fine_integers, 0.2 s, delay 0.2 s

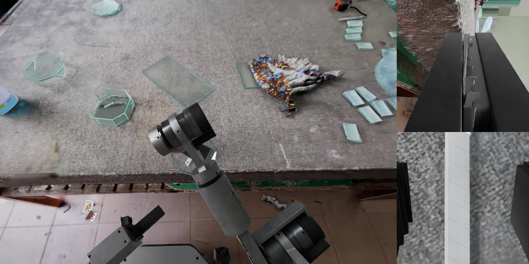R 482 -168 43, 37 -19 -91, -50 -87 -1, 46. L 287 -60 27, 66 -75 -10, 7 -7 99, 0. Camera 241 -165 580, 48 -2 -88, -2 -100 1
48160,-16761,4310,28790,-7675,6300,4565,28723,-5953,2658,15910,6009,5396,0

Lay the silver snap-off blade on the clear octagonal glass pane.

46836,-25316,12652,28700,-7829,6184,4526,28728,-5967,2660,15908,6011,5388,0
